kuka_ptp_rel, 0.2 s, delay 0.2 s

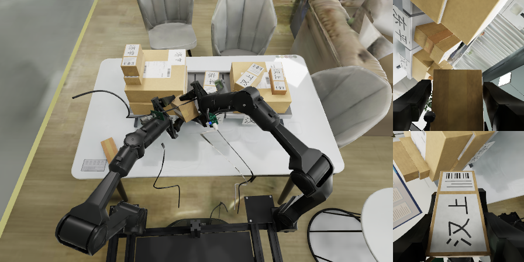R joints 42 95 -105 24 55 79, 294 71 363, 31 75 -59, -50 -40 -77, 60. L joints -19 62 -47 -89 16 -35, 324 114 320, 80 -56 -22, 49 38 79, 67. Camera -136 49 954, 50 0 -87, -1 -100 -1

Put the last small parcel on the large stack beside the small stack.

R: PTP_REL {A1 0.38, A2 -0.10, A3 0.05, A4 -0.61, A5 -0.23, A6 0.86}
R: GRIP(48.9)
L: PTP_REL {A1 2.81, A2 -3.56, A3 1.49, A4 5.36, A5 2.90, A6 -3.93}
L: GRIP(83.6)
